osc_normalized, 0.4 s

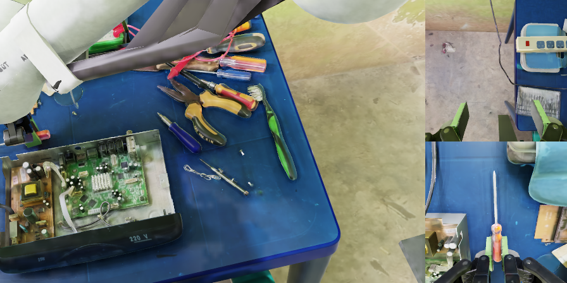R 403 114 26, 1 -2 -100, 100 -2 1, 14. L 350 530 400, 47 -2 -88, 0 -100 3, 87. Camera -109 -53 709, 52 -14 -85, -27 -96 -1

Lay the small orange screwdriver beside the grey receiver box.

[0.002, 0.004, -0.026, -0.002, -0.005, -0.008, 1.00, 0.000, 0.000, 0.000, 0.000, 0.000, 0.000, -1.00]
